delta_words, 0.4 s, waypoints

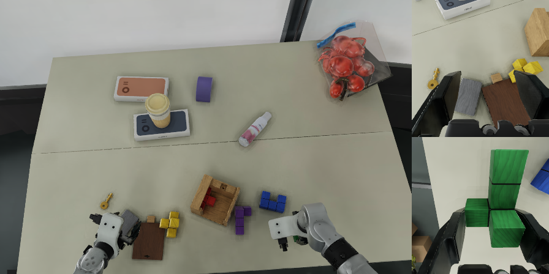R 233 996 184, -2 100 -2, -15 1 99, 48. L -220 931 207, 31 56 77, 93 1 -38, 60. Camera 1058, -2 90 43, 100 2 0

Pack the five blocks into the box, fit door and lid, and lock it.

R right 9 up 3 near 14 cw 19 close 14 L right 0 tipaway 0
